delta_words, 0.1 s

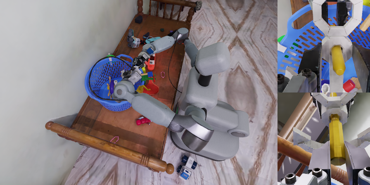R -45 754 619, -42 -19 -89, -69 -57 45, 13. L -46 724 579, 7 57 82, 70 56 -45, 27. Camera 1180, 0 86 51, 100 0 0

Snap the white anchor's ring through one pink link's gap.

R up 6 near 7 tipaway 0 close 13 L right 0 tipaway 0 close 27
